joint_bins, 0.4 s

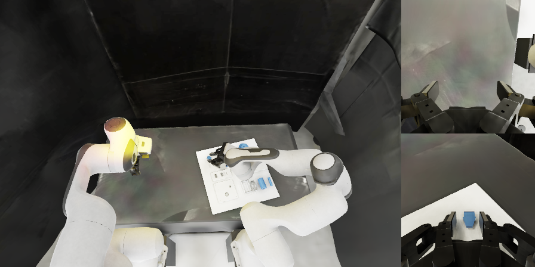R joints -70 63 61 -150 3 187 -143, 471 -95 29, 29 72 -63, 93 -38 0, 35. L joints 0 -41 -1 -153 1 112 45, 331 248 311, 1 2 -100, -100 3 -1, 85. Camera -85 -27 1222, 52 -1 -85, -5 -100 -2

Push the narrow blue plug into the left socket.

128 128 128 128 128 127 129 105 128 128 128 128 128 128 128 255
